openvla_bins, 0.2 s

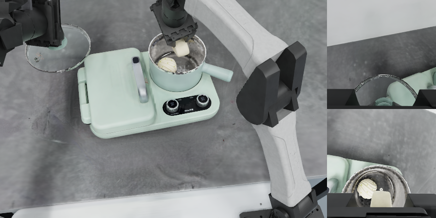R 40 -169 789, -1 5 100, 92 -38 3, 24. L -255 -170 714, 10 -39 91, 99 13 -6, 27. Camera 760, 1 -53 -85

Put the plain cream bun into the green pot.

131 134 141 122 131 126 63 128 128 128 128 128 128 0
